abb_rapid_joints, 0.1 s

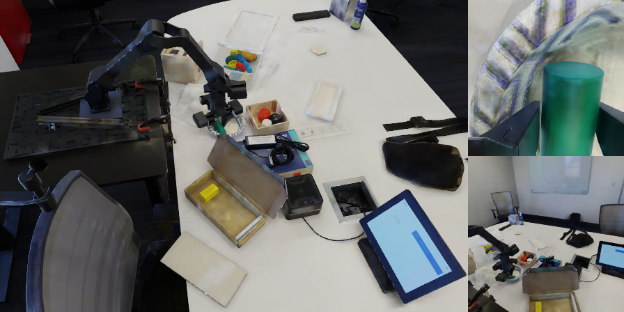R joints -6 142 83 -31 1 -110, 404 -45 25, 0 -1 -100, 97 25 -1, 27. Camera 243 -975 1045, 14 60 -79, 97 -22 1
MoveAbsJ [-5.9,142.2,83.3,-31.1,0.5,-110.4], vmax, fine, tool0;
g_MoveTo 27.4;

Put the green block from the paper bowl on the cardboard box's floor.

MoveAbsJ [-5.9,139.9,82.9,-33.0,0.5,-110.4], vmax, fine, tool0;
g_MoveTo 21.8;
